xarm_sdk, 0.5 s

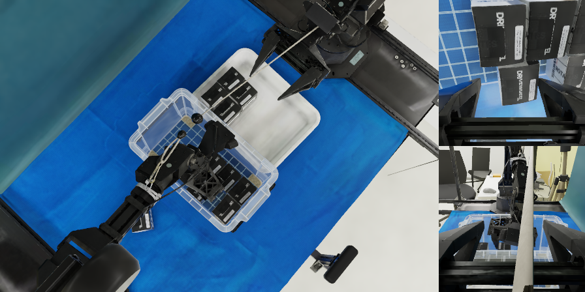R 5 -174 305, 2 100 2, 100 -2 2, 70. L 4 54 62, -20 0 -98, -98 4 20, 69. Camera -134 134 1230, 13 -15 -98, -75 -66 0
right.set_servo_cartesian([5.1, -174.4, 305.3, 58.4, -88.3, -149.8])
right.set_gripper_position(850)
left.set_servo_cartesian([4.1, 53.9, 62.3, 168.2, -0.3, -92.5])
left.set_gripper_position(845)

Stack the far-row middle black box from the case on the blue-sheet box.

right.set_servo_cartesian([5.0, -174.3, 305.4, 58.1, -88.3, -149.5])
left.set_servo_cartesian([8.7, 51.4, 61.7, 168.5, -0.2, -92.0])
left.set_gripper_position(847)
